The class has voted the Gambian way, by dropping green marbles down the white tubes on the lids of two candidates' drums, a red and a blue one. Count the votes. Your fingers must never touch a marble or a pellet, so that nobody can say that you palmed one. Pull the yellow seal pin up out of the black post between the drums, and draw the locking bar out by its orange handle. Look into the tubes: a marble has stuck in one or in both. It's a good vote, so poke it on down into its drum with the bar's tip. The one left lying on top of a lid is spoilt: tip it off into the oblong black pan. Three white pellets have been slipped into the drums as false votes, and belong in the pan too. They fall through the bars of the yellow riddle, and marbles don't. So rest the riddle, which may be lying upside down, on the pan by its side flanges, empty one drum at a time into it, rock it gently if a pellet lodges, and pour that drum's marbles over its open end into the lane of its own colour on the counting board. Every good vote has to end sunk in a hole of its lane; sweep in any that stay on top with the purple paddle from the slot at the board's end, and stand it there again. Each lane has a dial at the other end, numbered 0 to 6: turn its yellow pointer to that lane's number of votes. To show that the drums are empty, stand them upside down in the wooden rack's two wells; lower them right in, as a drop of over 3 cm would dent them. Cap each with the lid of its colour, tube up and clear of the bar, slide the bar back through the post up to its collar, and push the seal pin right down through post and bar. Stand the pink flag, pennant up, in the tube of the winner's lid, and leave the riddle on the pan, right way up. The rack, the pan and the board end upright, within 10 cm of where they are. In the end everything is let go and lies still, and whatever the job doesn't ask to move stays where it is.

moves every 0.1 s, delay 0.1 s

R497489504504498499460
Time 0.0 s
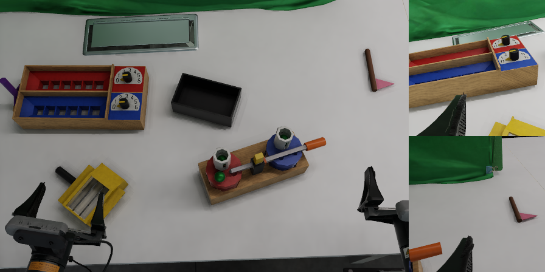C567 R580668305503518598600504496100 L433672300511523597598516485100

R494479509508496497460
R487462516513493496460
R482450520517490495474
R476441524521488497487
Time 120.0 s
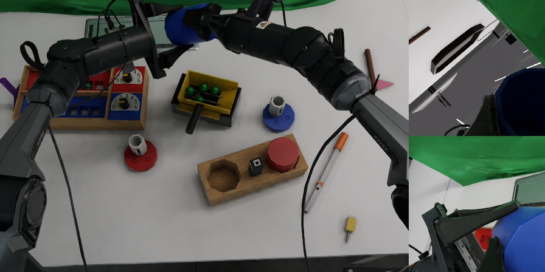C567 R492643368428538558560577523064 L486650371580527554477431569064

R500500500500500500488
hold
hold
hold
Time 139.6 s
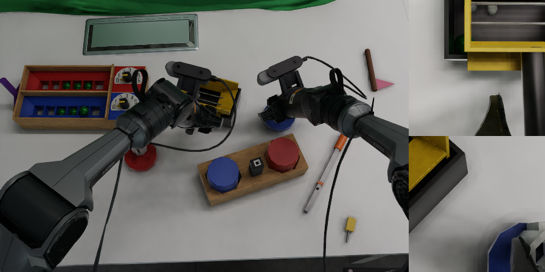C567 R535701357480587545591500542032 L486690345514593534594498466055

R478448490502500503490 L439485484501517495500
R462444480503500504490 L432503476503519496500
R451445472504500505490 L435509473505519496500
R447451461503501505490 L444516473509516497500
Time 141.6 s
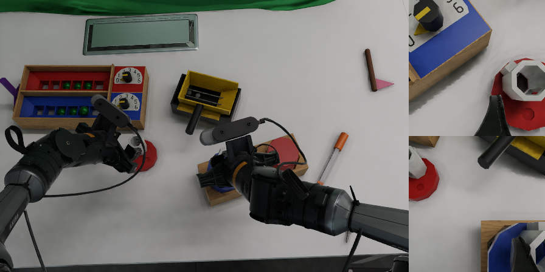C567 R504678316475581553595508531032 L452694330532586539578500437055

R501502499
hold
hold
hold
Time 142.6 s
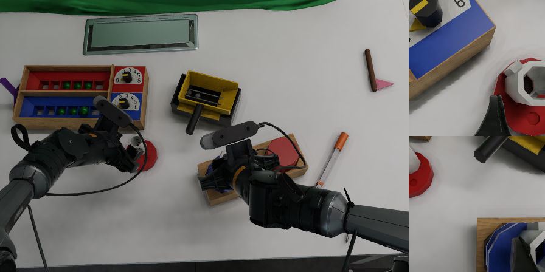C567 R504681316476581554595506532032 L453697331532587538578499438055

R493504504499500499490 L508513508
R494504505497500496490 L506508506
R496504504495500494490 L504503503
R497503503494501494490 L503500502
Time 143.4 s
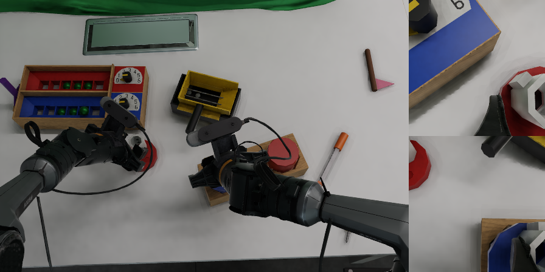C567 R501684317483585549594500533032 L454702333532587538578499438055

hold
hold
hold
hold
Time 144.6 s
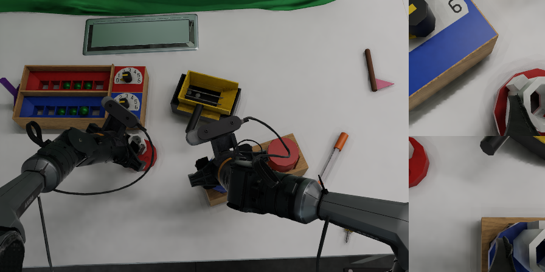C567 R501684317484586548595500532054 L455702333532586539578499437032

R501491497 L500500500500500500488
R502484492 L500500500500500500488
R510466491499502501500 L500490500
R517450491498504501500 L500479500
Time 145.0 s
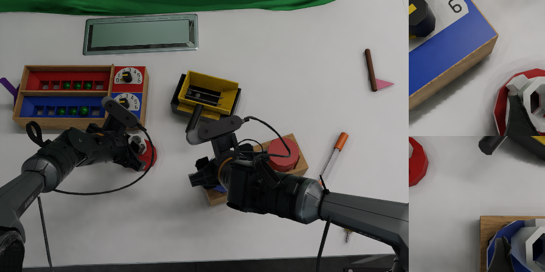C567 R502682316485587547595500531054 L455702333532586539578499438032

R538457501493512502500 L510458502500499499490
R557472510489519502500 L520442504
R570497517485524502500 L535434505501497498490
R571512519485525503500 L544434504501496498490
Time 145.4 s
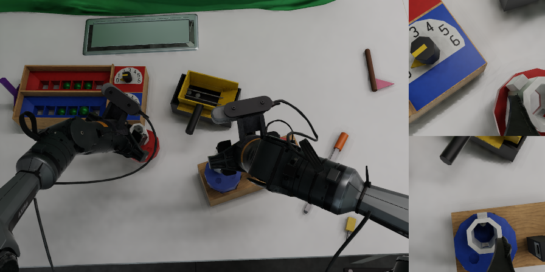C567 R515671318490590541599503516054 L459689335532586540579499438032

R569525517485524503500 L553437502501494497490
R568533515485523502500 L556440501501493497490
R565536515485522503500 L562449497501493497490
R562539517486522503500 L566459494500492497490
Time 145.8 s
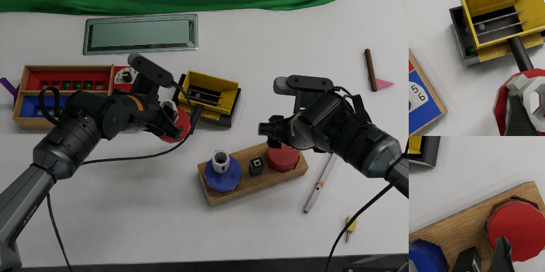C567 R539678325499597526599505485054 L478668337533584543581498442032

R561543517486521503500 L570478488500492497490
R560544517487521503500 L573490485500491497490
R553544514488519502500 L572505480501491497490
R545544512490516502500 L570515477501491498490
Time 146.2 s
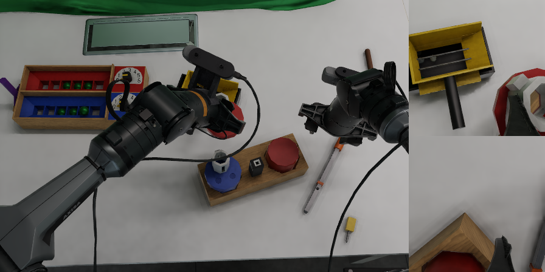C567 R559691332502600510591503459054 L504661334534582546585495447032

R529537509494510502500 L562523476502492498490
R516531507498506501500 L556526476502493497490
R506518504 L537526485502495497490
R502510501 L522524493502497497490
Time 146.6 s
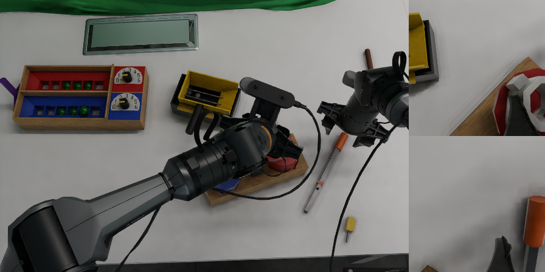C567 R569702335501600502586500449054 L525671325530582548589494454032

R501505498 L510519500502498498490
R501504498 L503519503
R501504497 L501512503
R501504497 L500504502
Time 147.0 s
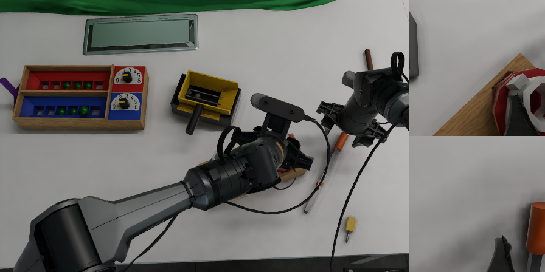C567 R569703336501600502586500449054 L529678324530582549590493456032

R501503498 L500499502
L500497502
L500497502
L499497502
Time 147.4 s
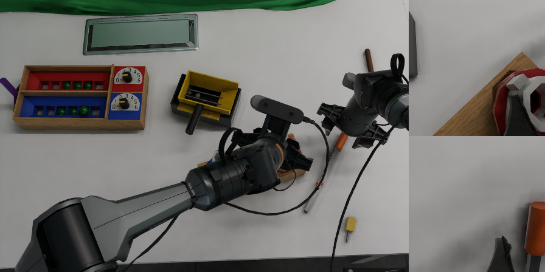C567 R569704335501600502586500448054 L529679324530581549590493456032

L499498501
L499498501
L500497500
L500497500
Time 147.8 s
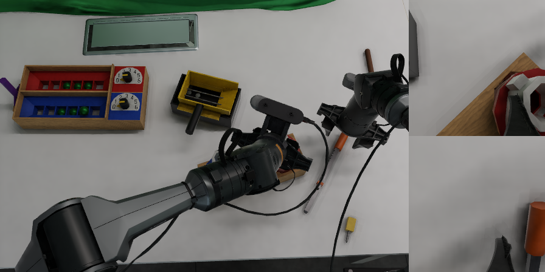C567 R569704335501600502586500448054 L529680325530581550590494456032

L500497500
L500497500
L500498500
hold
hold
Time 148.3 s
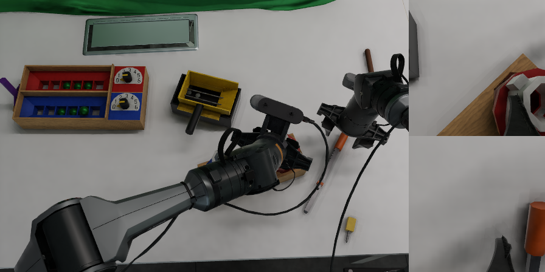C567 R569704335501600502586500448055 L529679325531581550590493456032

hold
R501508499500500500487 L501503500
R502516498499500500487 L501507500501500499490
R502521499499500500493 L502509501
R501521500 L504509502
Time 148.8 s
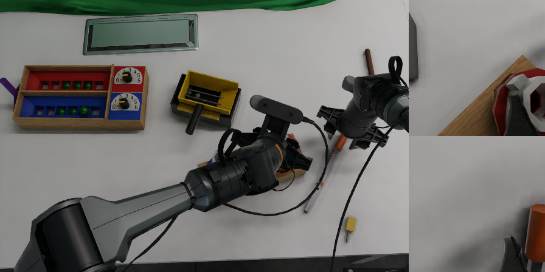C567 R570707335501600501585499448042 L529680325531580551590493456032

R500513502 L506508503500501501490
R500506501 L507509504499500503490
L506509504497500505490
L504508503495500508490
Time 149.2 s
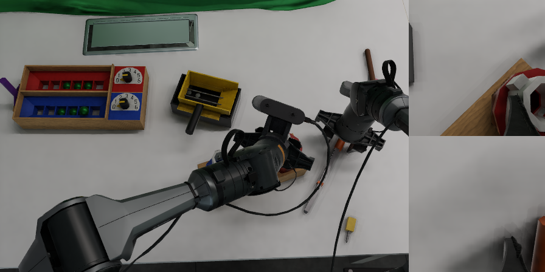C567 R570712335501600501585499448042 L531681326531580551589493456032

L501509502494500509490
L501510502494500509490
L500509501495499507490
L499508500496499504490
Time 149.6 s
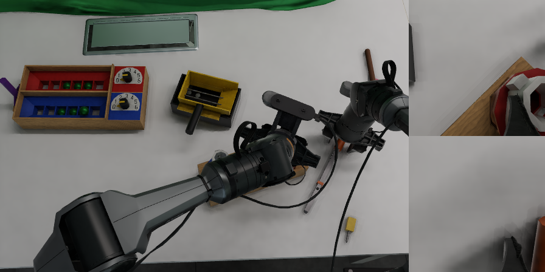C567 R570712335501600501585499448042 L532681326526584548589498455032

L498508500497499502490
L498507501
L498507501
L498507501
L499507500
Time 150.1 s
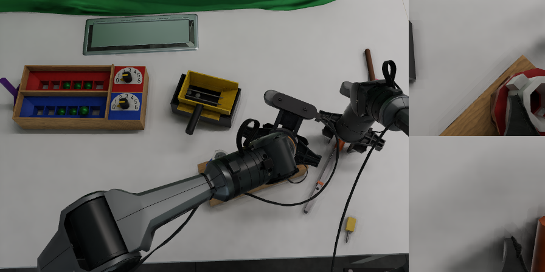C567 R570712335501600501585499448042 L532682326524585546590499455032

L499504500
hold
hold
hold
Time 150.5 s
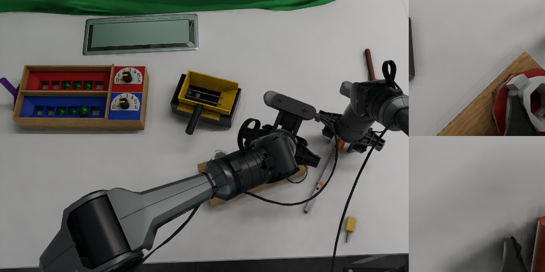C567 R570712335501600501585499448042 L532684326523586545590499456032

R500500501500500500465 L500500500500500501524
R500500501500500500465 L500500500500500500524
R500500500500500500480 L500500500500500500516
R500500500500500500491
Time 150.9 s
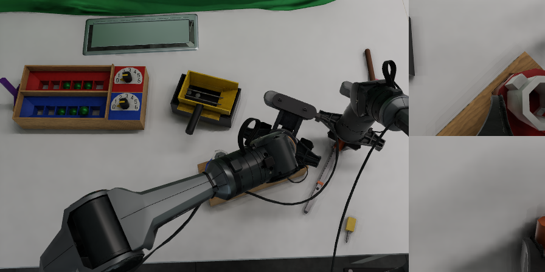C567 R570712335501600501585499448017 L532683326523586545590499456054

R500500501500500500491 L497493496
R500500500500500500491 L495485492
R500491500 L479471493501499500500
R500482500 L464460495501498500500
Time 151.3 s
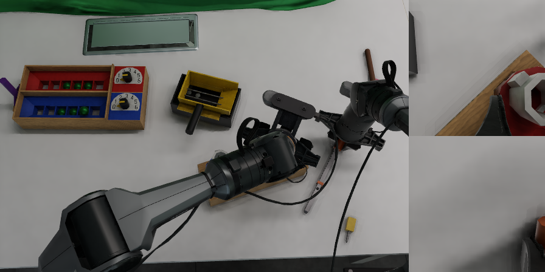C567 R570712335501600501585499448017 L531681326523586545590499457055

R500463497499508502490 L445466504502496500500
R500445495498515504490 L431477514502495500500
R501442490496526507490 L423490521503494500500
R501447485494533509490 L424495523503494499500
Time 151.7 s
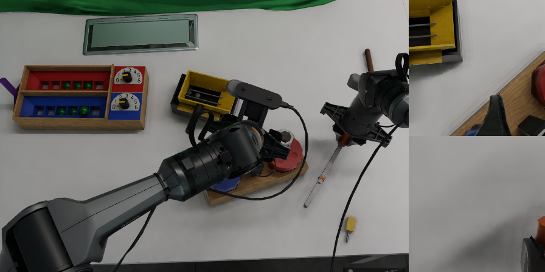C567 R570701334499600500580501440017 L513671327520586547592500461055

R501458483496537510490 L426497522504495498500
R500466483499537510490 L426498522504495498500
R499476486499535505490 L427500522504495498500
R499486486496533502490 L427501522504495498500
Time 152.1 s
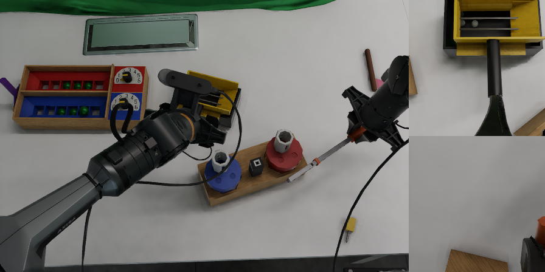C567 R571689329489599499551505414017 L486671333516584551595501468055

R497497491497523494490 L427502522504495498500
R496504497499514487490 L427503522504495498500
R494508502500505488490 L427503522504495499500
R494509506501502492490 L427504521505496499500
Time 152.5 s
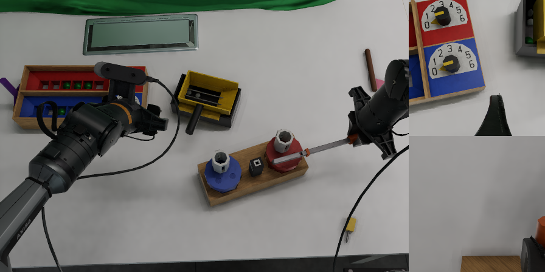C567 R569688327494600499528501404017 L459672340513583554597501476055

R496507505501501496490 L427504521505496499500
R498505502 L426504522505495499500
R500502500 L426505522505495499500
R501502499 L425508523504495500500
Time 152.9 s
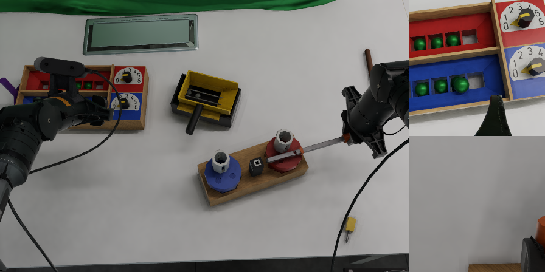C567 R568689328498600501527501404017 L433674346510581558598500482055

R501502499 L426508524504495500500
L425506525504494500500
L425507524504494500500
L425508522503495499500
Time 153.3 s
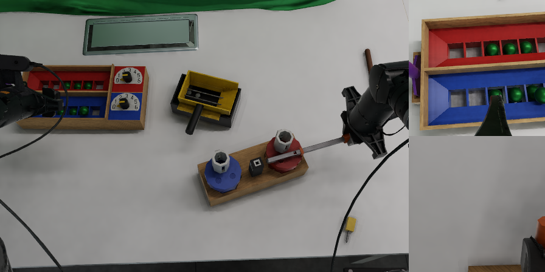C567 R568690328499600501527501404017 L407677353506579561599501489055

L433511523503496499500
L440513523503496499500
L461516522502497499500
L478518520
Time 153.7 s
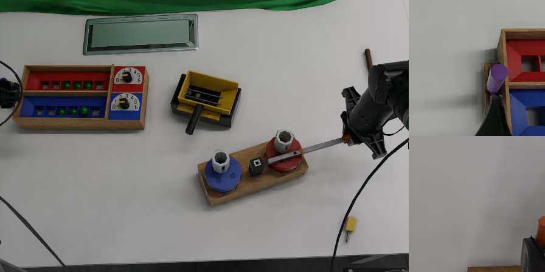C567 R568690328500600500527500404017 L384681360502577564600501495055

L492512512
L497505507
L499499504
L499498503
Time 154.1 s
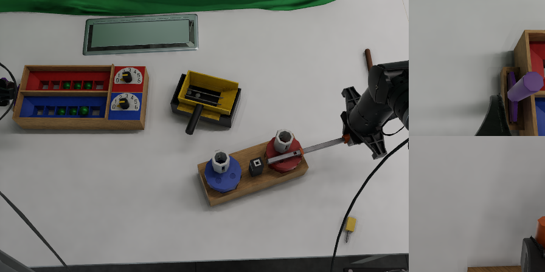C567 R568690328500600500527500404017 L380685362503577564600499496055

L499499503
L499499503
L499499502
hold
hold
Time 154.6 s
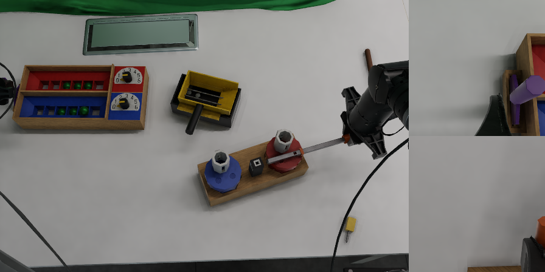C567 R568690328500600500527500404017 L380685363502576564600500497055

hold
R498500500 L501505504500500500487
R497501500500501500490 L502510508500501500487
R495501499 L503514511499501500494
